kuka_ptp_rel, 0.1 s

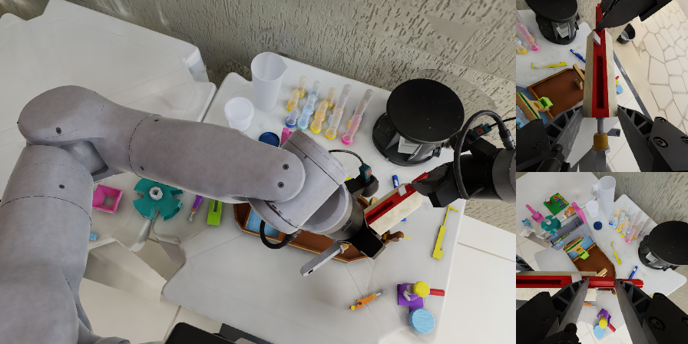R joints 3 -19 -4 -109 67 59 33, 407 -177 331, 19 41 -89, 80 -59 -11, 34. L joints 21 -59 -14 -125 -148 28 72, 284 -97 311, 16 -47 -87, -52 -79 33, 46. Camera 100 12 897, 37 13 -92, 34 -94 0

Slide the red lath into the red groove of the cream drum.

R: PTP_REL {A1 0.96, A2 0.22, A3 -1.04, A4 -0.75, A5 1.30, A6 0.00, A7 -1.24}
R: GRIP(0.0)
L: GRIP(0.0)
